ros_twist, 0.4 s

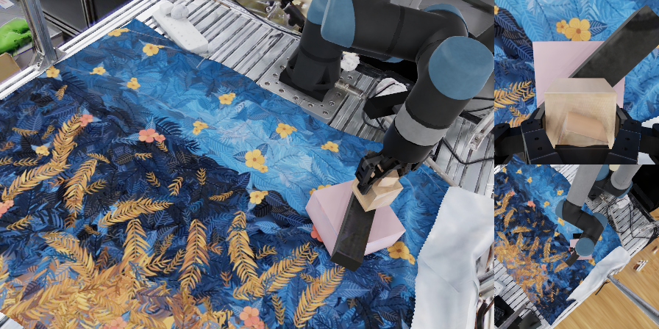R 371 275 178, 0 -1 -100, -79 61 0, 57. Camera 913 215 776, -57 -22 -79, -51 85 13

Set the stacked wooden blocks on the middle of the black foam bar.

twist: {linear: {x: -0.005, y: -0.007, z: -0.035}, angular: {x: 0.00, y: 0.00, z: 0.00}}
gripper: {position: 0.017}
